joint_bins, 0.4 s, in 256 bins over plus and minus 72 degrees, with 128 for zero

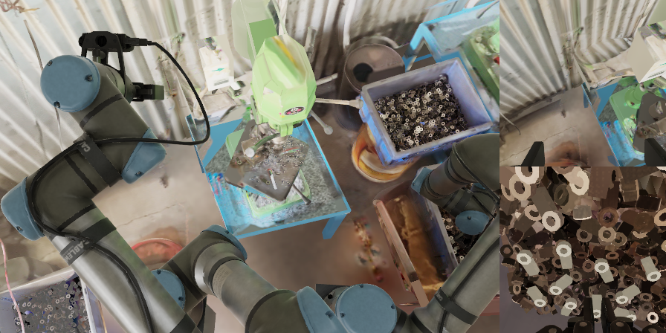R joints -124 -150 -108 -28 69 -53, 267 -671 -263, -39 -16 -91, 38 -93 -1, 11. L joints -45 -53 -110 -85 71 39, 373 281 440, 50 2 -87, 3 -100 0, 87. Camera -92 5 1226, 37 4 -93, 6 -100 -1

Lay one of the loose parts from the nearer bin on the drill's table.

129 153 123 111 136 152 1 128 128 128 128 128 128 254
